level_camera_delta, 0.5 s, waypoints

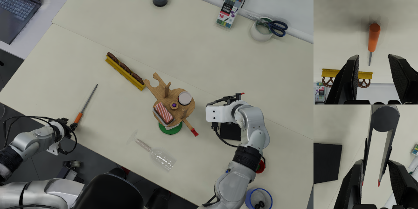R 224 777 268, -10 83 55, -11 -55 83, 30. L -310 890 235, 21 82 53, -93 0 38, 34. Camera 940, 0 95 32, 100 0 0

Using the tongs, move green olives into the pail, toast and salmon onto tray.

R530554473480483459498 L500500500500500500499
